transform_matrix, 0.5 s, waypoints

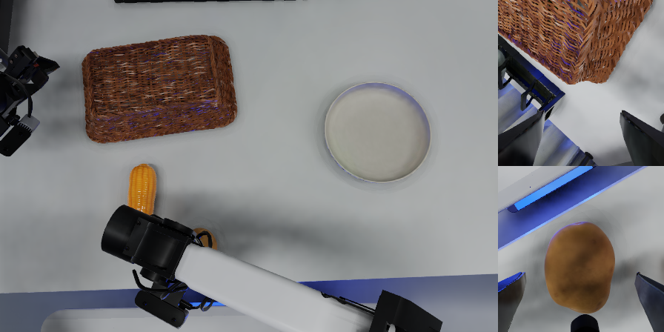R 164 62 65, 1 1 -100, 49 87 2, 88. L 449 299 139, 59 -32 -74, -32 75 -58, 62. Camera 130 -33 788, 24 0 -97, -2 -100 -1
right matrix: -0.874 0.486 0.012 0.164 0.486 0.874 0.011 0.062 -0.005 0.015 -1.000 0.065; gripper: 0.088
left matrix: -0.741 -0.316 0.592 0.449 -0.578 0.749 -0.323 0.299 -0.342 -0.582 -0.738 0.139; gripper: 0.062

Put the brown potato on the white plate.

right matrix: -0.869 0.495 0.017 0.166 0.496 0.868 0.011 0.063 -0.009 0.018 -1.000 0.030; gripper: 0.089
left matrix: -0.741 -0.315 0.593 0.449 -0.578 0.749 -0.324 0.299 -0.342 -0.583 -0.737 0.139; gripper: 0.061
